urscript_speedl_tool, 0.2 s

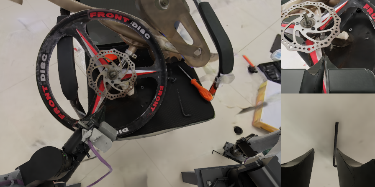R 559 1022 100, 23 97 -10, -46 1 -89, 38. L -89 458 163, 50 5 86, 73 52 -45, 2. Camera 1044, 4 90 42, 100 -5 0

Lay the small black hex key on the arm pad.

speedl(in_tool([0.002, -0.004, 0.000, 0.00, 0.00, 0.00]), a=5) # right
rq_move(143) # right
speedl(in_tool([0.000, 0.000, 0.000, 0.00, 0.00, 0.00]), a=5) # left
rq_move(250) # left
